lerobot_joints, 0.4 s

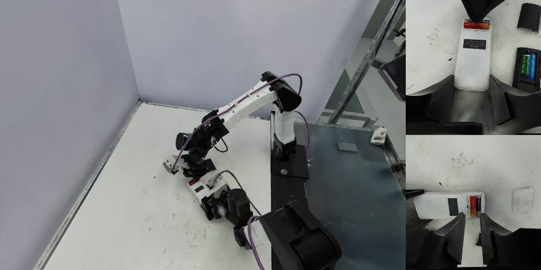R joints 28 107 77 -35 -6 -14, 357 -99 62, 32 30 -90, 70 -72 0, 22. L joints -55 111 36 51 -15 -7, 285 -33 19, 72 -58 -39, -63 -78 1, 55. Camera 234 381 826, 12 -67 -73, -98 -19 1
{"right_j1.pos": 28.0, "right_j2.pos": 107.1, "right_j3.pos": 76.6, "right_j4.pos": -34.5, "right_j5.pos": -6.2, "right_j6.pos": -14.3, "right_grip.pos": 24, "left_j1.pos": -55.4, "left_j2.pos": 110.8, "left_j3.pos": 36.1, "left_j4.pos": 50.9, "left_j5.pos": -15.2, "left_j6.pos": -7.4, "left_grip.pos": 61}

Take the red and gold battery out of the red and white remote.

{"right_j1.pos": 28.3, "right_j2.pos": 107.5, "right_j3.pos": 75.7, "right_j4.pos": -32.9, "right_j5.pos": -6.2, "right_j6.pos": -15.0, "right_grip.pos": 23, "left_j1.pos": -55.5, "left_j2.pos": 111.7, "left_j3.pos": 35.3, "left_j4.pos": 47.1, "left_j5.pos": -14.3, "left_j6.pos": -7.1, "left_grip.pos": 23}
